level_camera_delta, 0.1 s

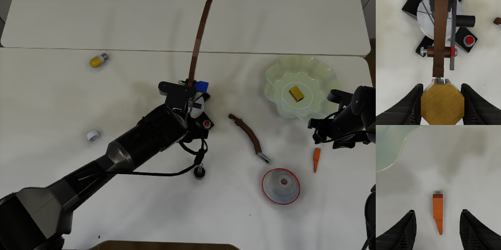R 364 794 279, -2 100 -2, 95 1 -30, 38. L -20 705 283, 9 92 37, 97 -1 -22, 32. Camera 863, 0 93 38, 100 0 0

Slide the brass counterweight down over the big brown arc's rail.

R500500500500500500501 L499504501500501500468
